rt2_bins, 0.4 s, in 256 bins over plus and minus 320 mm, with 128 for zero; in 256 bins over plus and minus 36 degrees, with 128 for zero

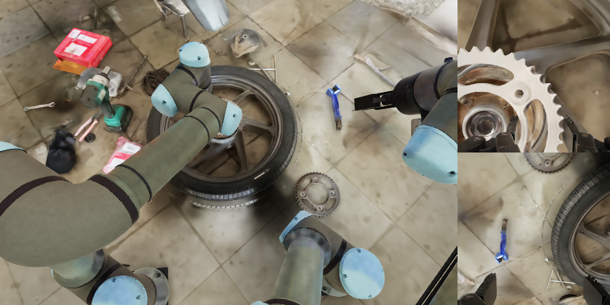R 372 -366 411, 45 1 -89, -2 100 0, 87. L 539 60 133, -5 1 -100, -33 94 3, 48. Camera 62 10 926, 40 -2 -92, -11 -99 -2

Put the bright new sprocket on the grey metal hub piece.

0 128 128 128 128 128 128 0 128 128 126 128 128 128 231
